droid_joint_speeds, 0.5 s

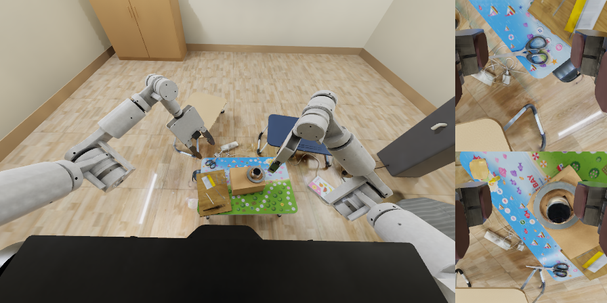R joints 145 -86 42 96 40 -120 1, 517 -264 270, 18 0 -98, -82 55 -15, 101. L joints -138 -92 133 -68 -43 91 87, 620 125 227, 4 -33 -94, -73 63 -25, 101. Torso joints 42. Base. Camera 65 -3 965, 59 0 -80, 2 -100 2

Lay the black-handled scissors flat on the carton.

[0.00, 0.00, 0.00, 0.00, 0.00, 0.00, 0.00, 0.00, 0.21, 0.01, -0.02, -0.07, 0.22, -0.23, -0.39, 0.01, 0.000, 0.000, 0.000, 0.000]
